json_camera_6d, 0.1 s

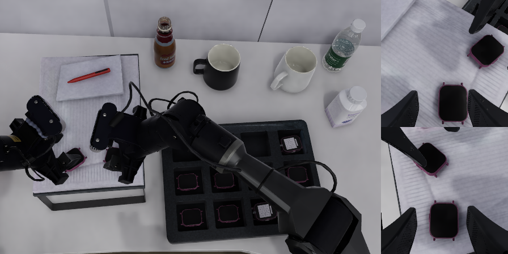R -147 47 786, -60 25 76, 15 -90 42, 54. L -240 42 784, 37 1 93, 67 70 -27, 52. Camera 933, 6 -41 -91
{"right": {"position": [-0.147, 0.047, 0.786], "rotation": [-0.783, -0.363, -0.505, 0.146, -0.897, 0.418], "gripper": 0.054}, "left": {"position": [-0.240, 0.042, 0.784], "rotation": [0.649, -0.718, -0.252, 0.666, 0.696, -0.267], "gripper": 0.052}}

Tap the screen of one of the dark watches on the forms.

{"right": {"position": [-0.145, 0.036, 0.785], "rotation": [-0.783, -0.371, -0.499, 0.163, -0.897, 0.411], "gripper": 0.054}, "left": {"position": [-0.251, 0.033, 0.793], "rotation": [0.649, -0.716, -0.258, 0.664, 0.698, -0.268], "gripper": 0.054}}
